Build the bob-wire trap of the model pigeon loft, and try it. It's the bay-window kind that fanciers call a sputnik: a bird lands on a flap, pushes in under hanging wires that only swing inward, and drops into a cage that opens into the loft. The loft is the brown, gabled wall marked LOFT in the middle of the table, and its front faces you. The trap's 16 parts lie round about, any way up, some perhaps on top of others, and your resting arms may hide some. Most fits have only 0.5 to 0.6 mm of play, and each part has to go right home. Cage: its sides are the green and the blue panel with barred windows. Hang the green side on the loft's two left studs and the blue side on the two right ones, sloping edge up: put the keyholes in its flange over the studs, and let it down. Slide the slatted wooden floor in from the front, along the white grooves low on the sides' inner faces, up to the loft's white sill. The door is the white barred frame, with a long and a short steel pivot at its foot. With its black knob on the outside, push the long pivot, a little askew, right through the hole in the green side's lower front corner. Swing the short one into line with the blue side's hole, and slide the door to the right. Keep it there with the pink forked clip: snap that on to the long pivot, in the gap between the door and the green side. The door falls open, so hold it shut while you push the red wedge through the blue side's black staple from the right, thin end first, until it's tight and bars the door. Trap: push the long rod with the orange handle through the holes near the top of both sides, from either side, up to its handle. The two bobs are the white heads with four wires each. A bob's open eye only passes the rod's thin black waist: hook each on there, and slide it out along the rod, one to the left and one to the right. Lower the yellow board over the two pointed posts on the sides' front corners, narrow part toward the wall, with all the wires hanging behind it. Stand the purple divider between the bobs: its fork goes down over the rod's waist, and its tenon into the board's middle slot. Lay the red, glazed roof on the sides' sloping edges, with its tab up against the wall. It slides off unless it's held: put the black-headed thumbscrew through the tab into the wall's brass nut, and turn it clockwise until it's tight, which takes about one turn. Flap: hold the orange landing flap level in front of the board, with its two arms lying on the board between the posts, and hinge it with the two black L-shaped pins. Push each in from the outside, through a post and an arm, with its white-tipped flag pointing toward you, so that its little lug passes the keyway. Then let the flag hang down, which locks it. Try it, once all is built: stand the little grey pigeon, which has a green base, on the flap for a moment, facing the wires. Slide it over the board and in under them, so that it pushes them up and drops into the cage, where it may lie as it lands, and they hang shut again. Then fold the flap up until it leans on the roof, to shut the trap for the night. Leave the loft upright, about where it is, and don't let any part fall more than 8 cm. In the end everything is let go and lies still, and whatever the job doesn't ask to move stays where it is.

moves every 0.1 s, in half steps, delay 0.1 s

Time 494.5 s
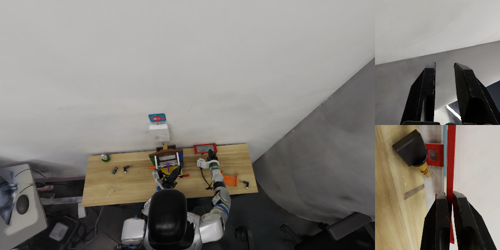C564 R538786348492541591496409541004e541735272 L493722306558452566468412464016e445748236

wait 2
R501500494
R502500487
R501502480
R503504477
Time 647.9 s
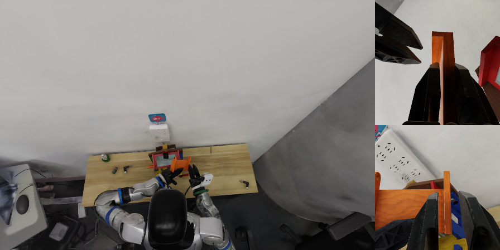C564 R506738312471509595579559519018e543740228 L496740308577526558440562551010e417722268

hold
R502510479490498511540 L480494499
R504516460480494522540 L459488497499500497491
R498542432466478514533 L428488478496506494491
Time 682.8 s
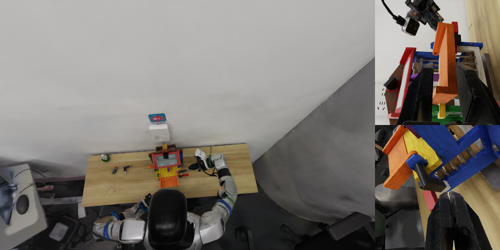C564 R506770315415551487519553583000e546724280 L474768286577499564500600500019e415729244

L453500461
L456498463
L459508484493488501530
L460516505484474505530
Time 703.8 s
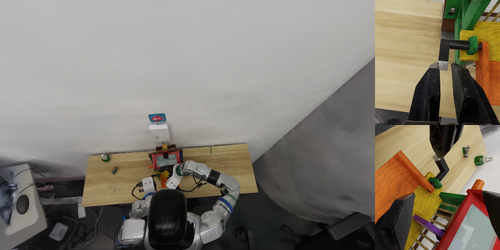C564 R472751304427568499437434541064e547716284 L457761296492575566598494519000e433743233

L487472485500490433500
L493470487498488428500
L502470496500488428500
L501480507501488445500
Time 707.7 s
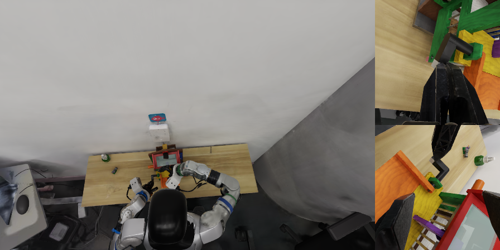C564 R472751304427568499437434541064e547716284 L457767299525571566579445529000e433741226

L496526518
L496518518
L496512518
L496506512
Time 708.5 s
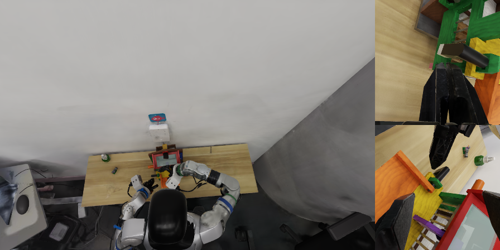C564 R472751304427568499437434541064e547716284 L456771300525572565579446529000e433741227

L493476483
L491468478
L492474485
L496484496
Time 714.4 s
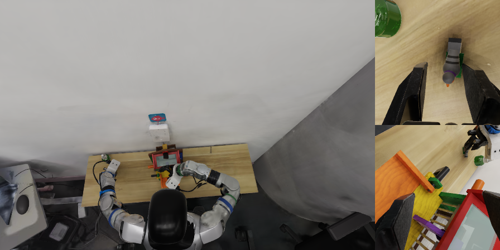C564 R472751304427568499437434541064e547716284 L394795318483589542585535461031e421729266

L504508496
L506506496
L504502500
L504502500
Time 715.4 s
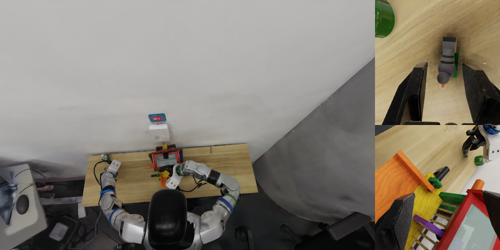C564 R472751304427568499437434541064e547716284 L395796317484590541585534459023e421730266

L500500500500500500488
L500500500498500499495
L500500500498500499495
L500500500498500499495
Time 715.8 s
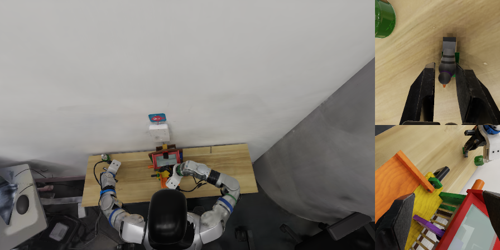C564 R472751304427568499437434541064e547716284 L394796317484590540585534459017e421729266

L500500500500500500505
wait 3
L504484496
L509466491
L522456495
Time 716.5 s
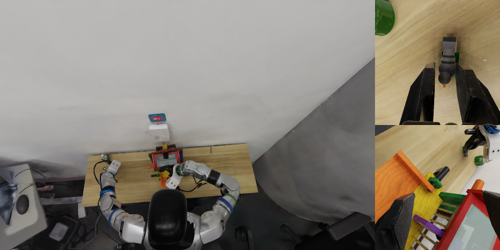C564 R472751304427568499437434541064e547716284 L395794315483591538584534457017e418728263

L520450505
L515466510
L505482507
L498490508
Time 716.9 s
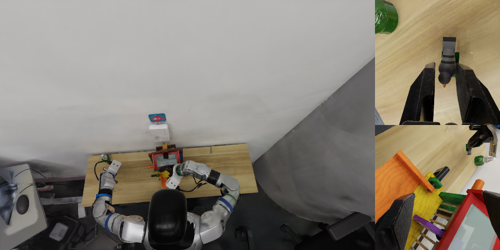C564 R472751304427568499437434541064e547716284 L397790315484591539584533457017e415726259

L495490506
L495490506
L495490506
L494492504
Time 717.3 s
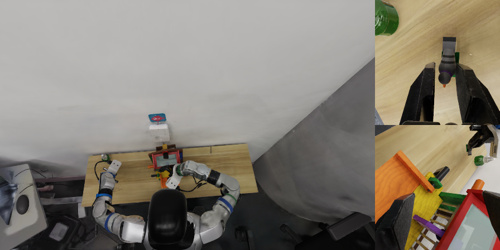C564 R472751304427568499437434541064e547716284 L397789315484590540585534458017e415726259

L496496503
hold
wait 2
R507500490490502511500
R514500480480504522500
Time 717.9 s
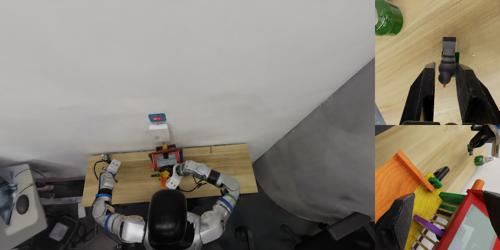C564 R473751304426568498438434542064e549717282 L397789316484590540585534459017e415726259

R529498463463510542500
R537492452454514557500
R547496441450520569500
R546494438453524577500
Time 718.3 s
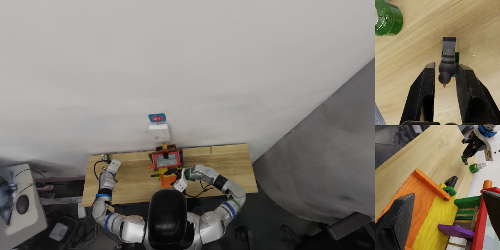C564 R481754295408538492467433567064e555724270 L397789316484590540585534459017e415726259

R551510452461538574500
R554522467466550568500
R556530490477558551500
R560534505482558536500
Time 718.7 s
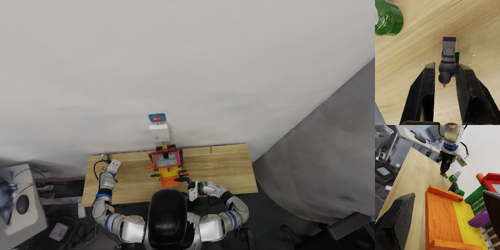C564 R489758290401504515510443582064e557731258 L397789316483590540585534459017e415726259

R553528515489548521500
R543524512491538513500
R527516504493520505500
R512510495495508502500
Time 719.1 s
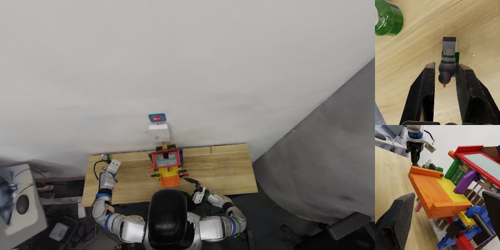C564 R497761294408495540537449578064e555735251 L397789316483590540585534459017e415726259

R504506488
R502506487
R498508486
R500508487
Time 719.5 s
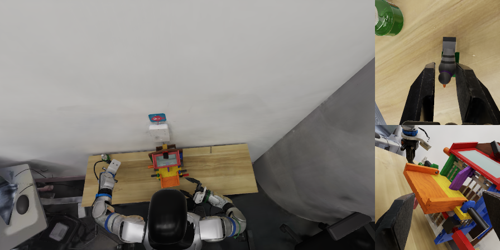C564 R497761294409495541537449577064e555735250 L397789316484590540585534459017e415726259

R499506488
R498506490
R500504496
hold
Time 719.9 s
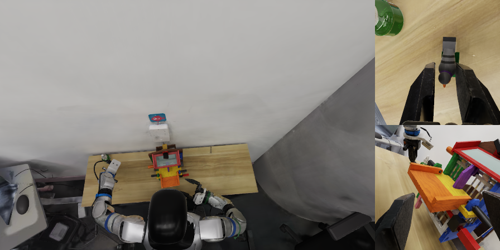C564 R497762293409495540537450578064e555735250 L397789316484590540585534459017e415726259

hold
hold
hold
L506480514504508500500
L514460529509516500500
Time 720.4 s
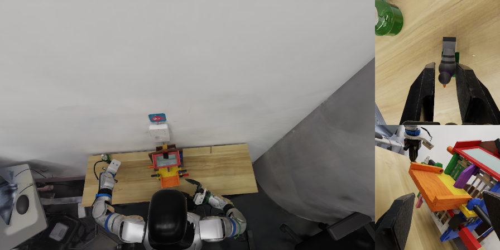C564 R497762292409496540537450579064e555735250 L397788316484590541584534459017e414725259

L537424552514534498500
L551398568521546497500
L574384566523558498500
L590384556521564497500
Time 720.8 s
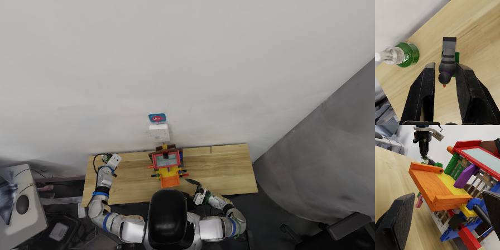C564 R497762292409496540537450579064e555735250 L406770327499584554571539442017e412718259

L601382539520570501500
L612386527518572500500
L623392505517578502500
L631400489514580503500
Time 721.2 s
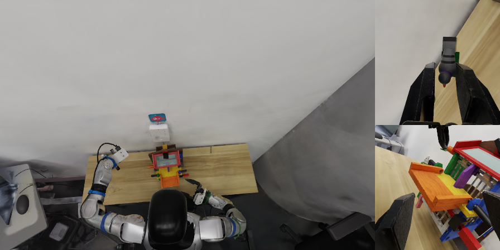C564 R497762292409496540537450579064e555735250 L425751331524578557541546421017e410711260

L636408469513586504500
L637416459513588504500
L632434441513592506500
L628446432513594506500
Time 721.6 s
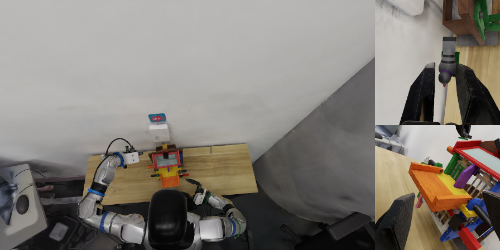C564 R497762292409496540537450579064e555735250 L448737324550575543495552415017e410708262

L618468425513594509500
L612486424513596511500
L601516427512594517500
L590534435513592520500
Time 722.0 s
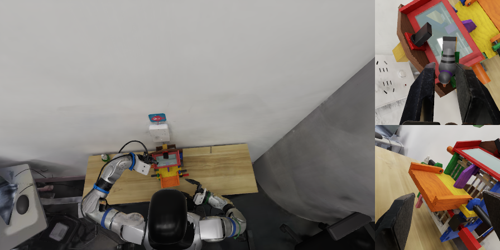C564 R497762292409495540537450579064e555735250 L469735312563576516448557437017e415712270

L581570440509590527500
L573592447510588534500
L562608452508580538500
L545610460508570542500
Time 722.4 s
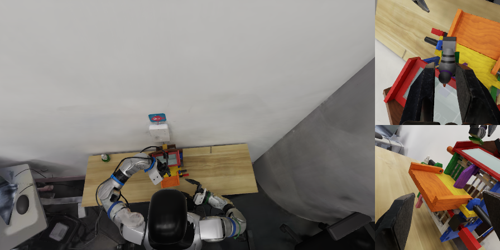C564 R497762292409495540537450579064e555735250 L482747303553584492418549472017e424717279

L522594469508550538500
L514572476507538530500e542496528
L501538489505520518500e517486515
L502518492501510507500
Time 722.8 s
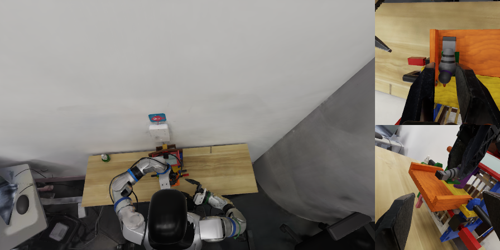C564 R497762292409496540537450579064e555735250 L485760299534593486406533496017e432720284

L504506493
L504500496
L504498496
L504498496
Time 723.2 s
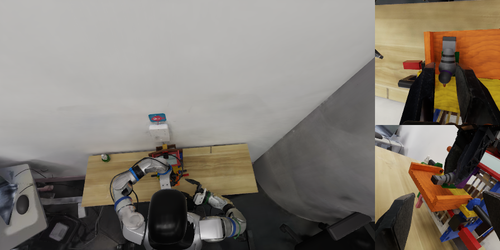C564 R497762292409496540537450579064e555735250 L485761299533593485406533497017e433719285

L504498497
L504498497
L503498499
L503504499497502501500
L503510499496502503500
L501510503
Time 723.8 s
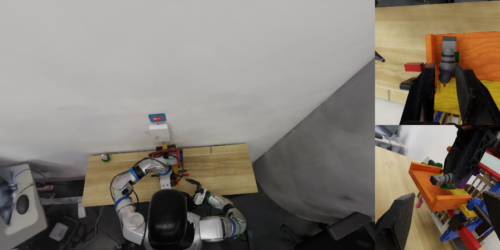C564 R497762292409496540537450579064e555735250 L486762298533593483406533497017e434719285

L499510502
L498510504499500502500e504488506
L498510504e503486508
L497512501
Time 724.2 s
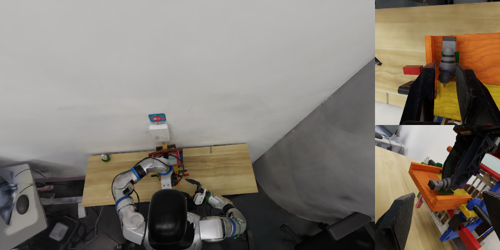C564 R497762292409496540537450579064e555735250 L486764299532593483405532498017e435719286

L498508499
hold
hold
hold
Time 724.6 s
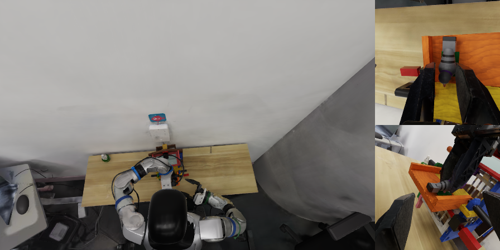C564 R497762292409496540537450579064e555735250 L486764298532593482405532498017e435718286

L499500502499498502514
L499500502499498502515
L497500501499500502510
hold
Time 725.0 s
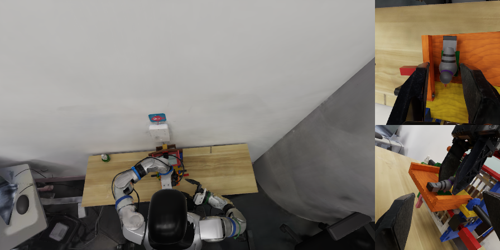C564 R497762292409496540537450579064e555735250 L486764299531593482405531497029e435718286

hold
hold
hold
L496486503
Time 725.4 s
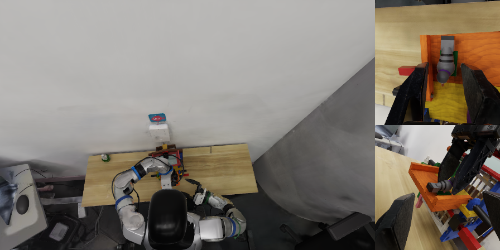C564 R497762292409496540537450579064e555735250 L486764299531593482405531497029e435717286

L493474505
L490466506
L491466504
L496476503
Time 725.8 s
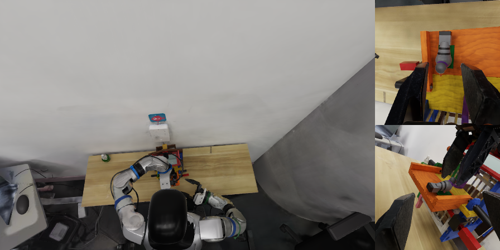C564 R497762292409495540537450579064e555735250 L484760300530594482405530497029e434716287

L499488502
L502496501
L501496503
L501496503
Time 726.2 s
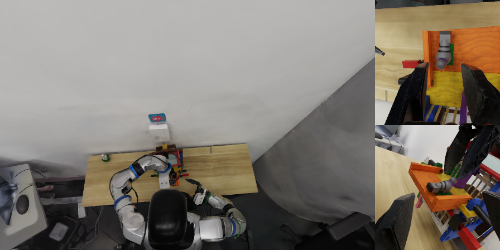C564 R497762292409495540537450579064e555735250 L484759299531593481405531497029e433715287

L501496503
hold
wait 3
L481488502500494487500
L462476504501488476500
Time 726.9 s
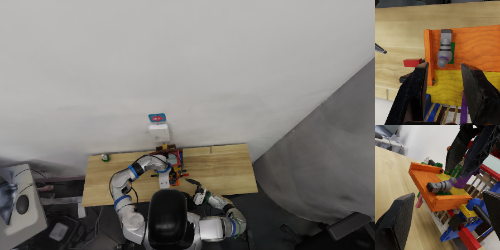C564 R497762292409495540537450579064e555735250 L481757300535592483406534495029e428713283

L432454502506484465500
L411438500513484460500
L409432490520490465500
L415434487523496476500
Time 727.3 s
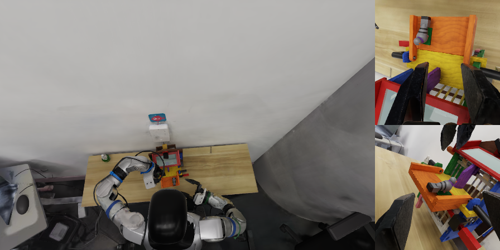C564 R497762292409495540537450579064e555735250 L466750301551586494414550487029e418710275

L439446483521502488500
L457460483517504493500
L481480488509502496500
L491494496
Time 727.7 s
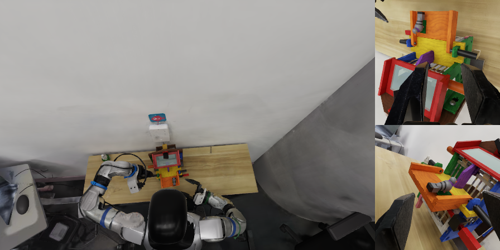C564 R497762292409495540537450579064e555735250 L457741298556583503417556494029e411704266

L496504498
L494506499
L494506499
L494506499
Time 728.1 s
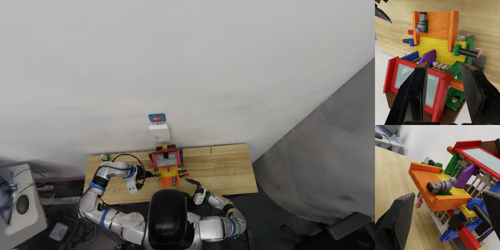C564 R497762292409495540537450579064e555735250 L457741298556582503418557495029e411703265

L496506500
L497504501
hold
hold
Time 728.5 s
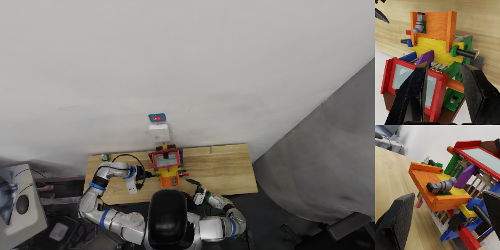C564 R497762292409495540537450579064e555735250 L457742298556583503417556494029e410703265

hold
R486492493506488496460
R474484485511476492460
R456476471520456483460
R446476464526442475469
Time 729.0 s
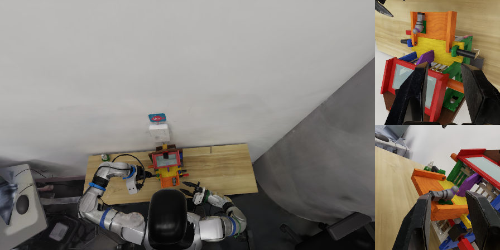C564 R492758290403498523520442579011e555733255 L457742298556583503417556494029e410703265

R444478461532434467481
R450486462535434461500
R460494469537436453500
R467500477537440449500
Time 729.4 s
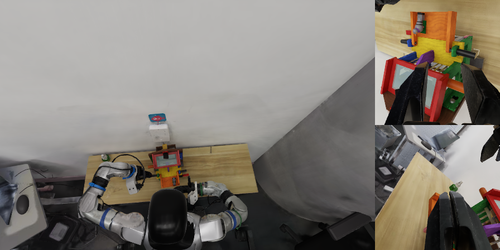C564 R483755286402516488480427566000e556728264 L457742298556583503417556494029e410703265

R479506488537448443500
R485506495536454442500
R494510504536460437500
R497510510537462436500
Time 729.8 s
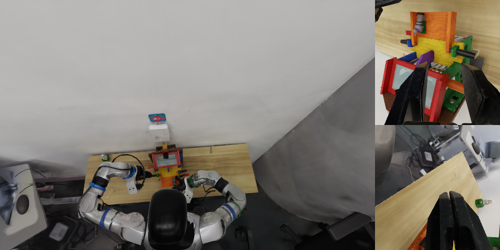C564 R480756284423554468437430534000e552721276 L457742298556583503417556494029e410703265

R505514513538468432500
R512514517539472430500
R520516523544478430500
R523516529547480432500
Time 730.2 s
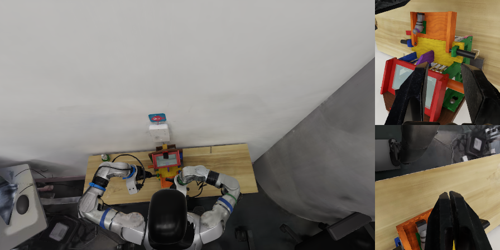C564 R482758286464590474407463500000e543714286 L457742298556583503417556494029e410703265

R524512532548484439500
R525508535546488447500e446452533
R519502534537492461500e456450525
R515500528529494472500
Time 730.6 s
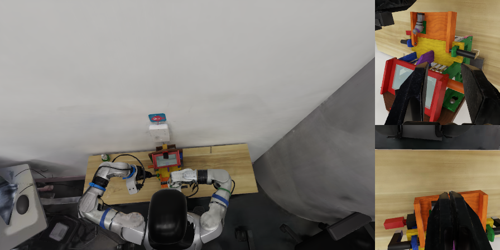C564 R485760289495600494401494485000e536709291 L457742298556583503417556494029e410703265

R506502514516498486500
R499496515511500496500
R495492515508502502500
R493492514507502504500
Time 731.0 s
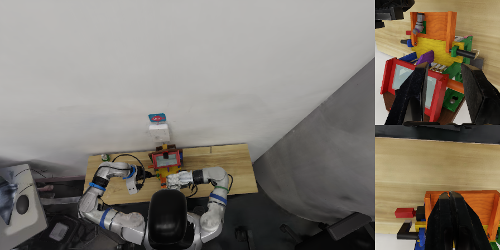C564 R487761289500600497401499483000e533706293 L457742298556583503417556494029e410703265

R493492514508502502500
R493492514505502503500
R494492513
R494494508
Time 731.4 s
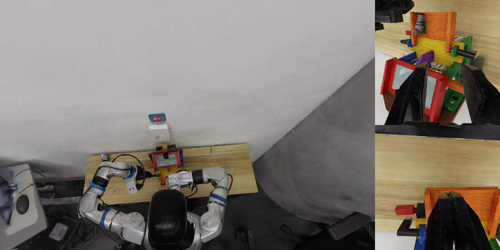C564 R486760291499600500401499484000e533706293 L457742298556583503417556494029e410703265

R496496504
hold
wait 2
R500512500
R500526500
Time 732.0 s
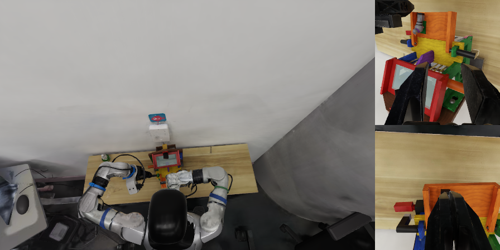C564 R486760292499600500401499485000e532707293 L457742298556583503417556494029e410703265

R502536501
R503540499e490500502
R503526504e489490504
R504512509502500496500
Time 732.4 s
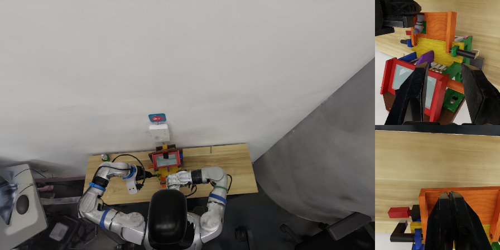C564 R485765293498600502401498484000e532707293 L457742298556583503417556494029e410703265

R505504512
R503498517
R501498521
R500498522
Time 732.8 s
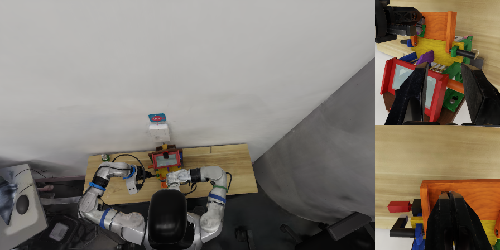C564 R486765296499600503401500484000e531705293 L457742298556583503417556494029e410703265

R498500521500500500500
R498500521504500502500
R498500517510500503500
R500500518514502503500
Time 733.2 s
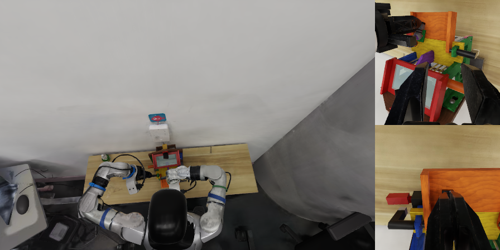C564 R485765299499600503401499483000e530704294 L457742298556583503417556494029e410703265

R501500521519502503500
R502502519517502502500e500492500
R501502516518500500500e500492500
R504504515518502500500
